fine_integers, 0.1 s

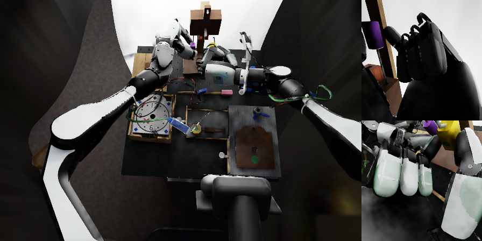R 623 8 121, 77 21 -60, 26 -96 0, 21, tips 41 94 67, 43 51 75, 23 76 1, 39 72 -12, 53 71 -25. L 649 76 99, 33 -88 -33, 94 35 1, 28, tips 33 -100 75, 36 -49 83, 15 -76 10, 30 -76 -4, 44 -76 -15. Camera 114 81 784, 36 2 -93, 6 -100 0
62324,780,12068,-26786,-3554,-13470,2071,4051,9417,6745,4325,5103,7536,2307,7575,53,3880,7222,-1172,5288,7098,-2548,64893,7639,9857,11454,16349,-8034,2830,3329,-9978,7550,3609,-4917,8265,1482,-7642,990,3048,-7620,-381,4391,-7636,-1475

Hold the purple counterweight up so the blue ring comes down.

62314,800,12052,-26786,-3558,-13467,0,4051,9475,6757,4326,5058,7552,2306,7575,52,3878,7221,-1175,5333,7114,-2489,65011,7532,9813,11490,16310,-8084,3412,3330,-9963,7547,3609,-4933,8260,1482,-7642,990,3047,-7620,-382,4391,-7635,-1476
